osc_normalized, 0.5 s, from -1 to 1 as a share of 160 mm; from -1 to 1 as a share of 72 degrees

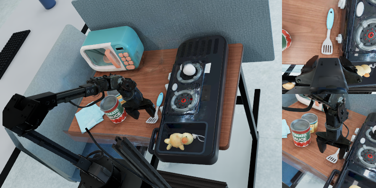R 216 -57 71, 1 -10 -99, 15 -98 10, 50. Camera -172 -512 743, 48 52 -71, 34 -85 -40

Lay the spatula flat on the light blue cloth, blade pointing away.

[-0.015, 0.030, -0.148, -0.009, 0.020, -0.090, -0.99]
